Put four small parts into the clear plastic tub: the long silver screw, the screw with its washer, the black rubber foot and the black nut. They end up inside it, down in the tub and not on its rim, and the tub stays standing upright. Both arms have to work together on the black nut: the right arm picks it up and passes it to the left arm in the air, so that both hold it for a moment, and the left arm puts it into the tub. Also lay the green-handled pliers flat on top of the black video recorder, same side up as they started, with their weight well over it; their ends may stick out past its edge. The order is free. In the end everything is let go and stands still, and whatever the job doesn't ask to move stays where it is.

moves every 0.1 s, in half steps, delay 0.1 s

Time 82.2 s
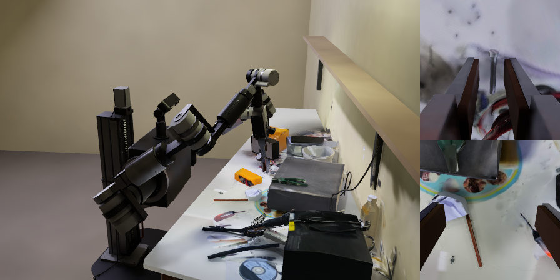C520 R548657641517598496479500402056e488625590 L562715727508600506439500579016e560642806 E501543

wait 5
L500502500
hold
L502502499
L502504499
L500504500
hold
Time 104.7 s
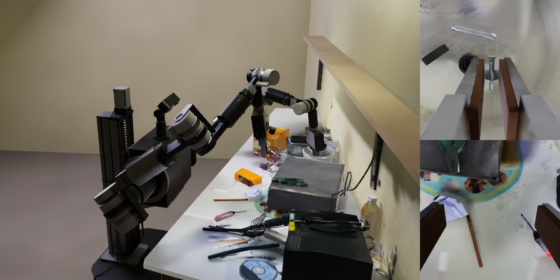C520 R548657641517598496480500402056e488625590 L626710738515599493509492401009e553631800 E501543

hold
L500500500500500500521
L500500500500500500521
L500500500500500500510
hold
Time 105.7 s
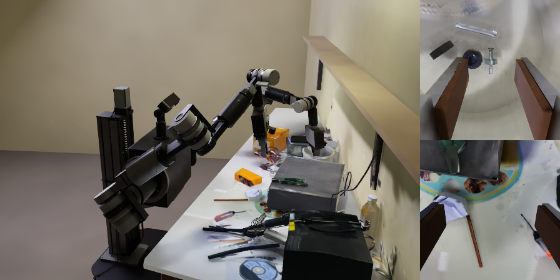C520 R548657641517598496480500402056e488625590 L625705739515599494509492401030e552630799 E501543

L485396506
L487392505
L486394503
L492440500
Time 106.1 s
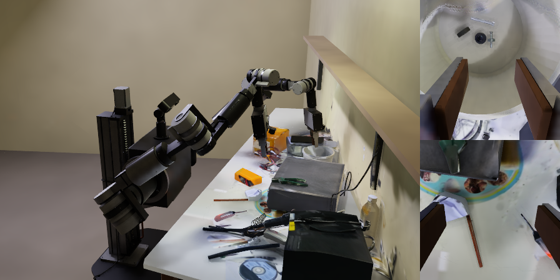C520 R548657641517598496480500402056e488625590 L622683740515599494509492401030e548625797 E501543

L500486498
hold
hold
hold
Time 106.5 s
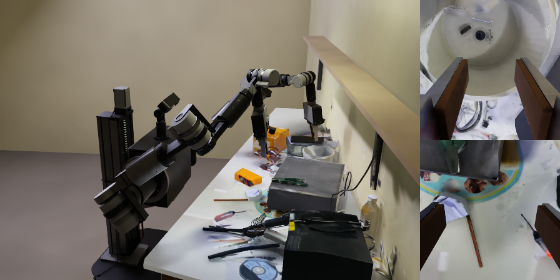C520 R548657641517598496480500402056e488625590 L622679740515599493509492401030e547624795 E501543

hold
hold
hold
hold
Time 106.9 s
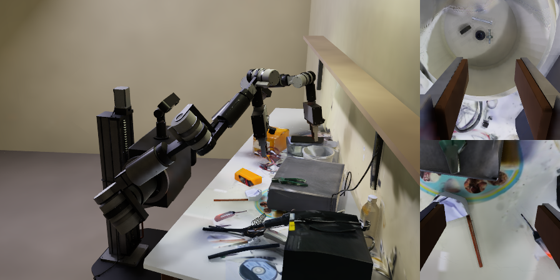C520 R548657641517598496480500402056e488625590 L621679740515599493509492401030e547624795 E501543

hold
hold
hold
hold
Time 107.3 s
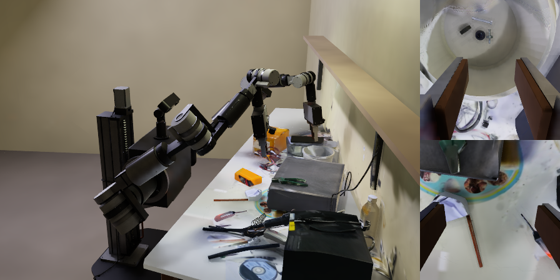C520 R548657641517598496480500402056e488625590 L621679740515599493509492401030e547624795 E501543

hold
hold
hold
hold
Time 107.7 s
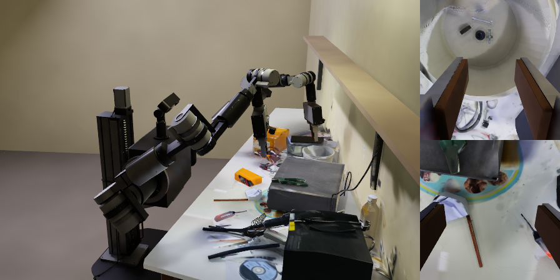C520 R548657641517598496480500402056e488625590 L621679740515599493509492401030e547624795 E501543

done
